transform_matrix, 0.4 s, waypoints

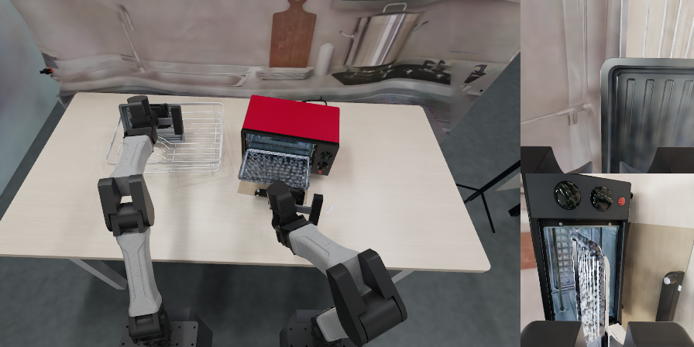R 412 -86 136, 89 -17 -42, -42 6 -91, 7. L 683 366 177, 92 5 -39, -39 -2 -92, 30. Camera -80 -25 892, 57 -2 -82, 1 -100 3
right matrix: -0.174 -0.421 0.890 0.412 -0.984 0.057 -0.166 -0.086 0.019 -0.905 -0.425 0.136; gripper: 0.007
left matrix: 0.057 -0.393 0.918 0.683 -0.998 -0.022 0.053 0.366 -0.001 -0.919 -0.394 0.177; gripper: 0.030

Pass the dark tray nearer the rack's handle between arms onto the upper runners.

right matrix: -0.125 -0.429 0.895 0.450 -0.992 0.043 -0.118 -0.095 0.012 -0.902 -0.431 0.136; gripper: 0.000
left matrix: 0.057 -0.398 0.916 0.682 -0.998 -0.023 0.053 0.366 0.000 -0.917 -0.398 0.175
